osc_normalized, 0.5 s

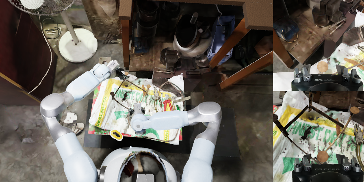R 412 35 149, 49 9 -87, 17 -98 0, 64. L 659 121 151, 38 -44 -82, -76 -65 0, 65. Camera 78 26 1432, 33 1 -94, 7 -100 1

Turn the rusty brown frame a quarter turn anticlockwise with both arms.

[0.001, -0.003, -0.007, 0.003, 0.001, 0.000, 1.00, 0.012, -0.004, -0.003, -0.003, 0.005, -0.008, 1.00]
